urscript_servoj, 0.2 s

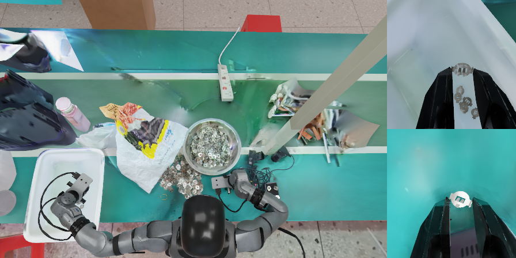R joints -38 -49 54 -23 -16 50 67, 207 -114 13, -3 18 -98, 99 15 0, 21. L joints 29 80 37 41 -21 -7 -63, 164 480 123, 53 -1 -84, -49 -82 -30, 20. Camera 26 46 1149, 37 0 -93, 4 -100 2
servoj([-0.6605, -0.8479, 0.9372, -0.4006, -0.2813, 0.8744, 1.1723]) # right
rq_move(189) # right
servoj([0.5069, 1.3879, 0.6388, 0.7124, -0.3687, -0.1171, -1.0993]) # left
rq_move(191) # left

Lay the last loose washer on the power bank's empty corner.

servoj([-0.6511, -0.8478, 0.9353, -0.3891, -0.2738, 0.8712, 1.1718]) # right
rq_move(255) # right
servoj([0.1872, 1.2584, 0.3956, 0.9285, -0.2637, -0.0480, -0.7996]) # left
rq_move(255) # left
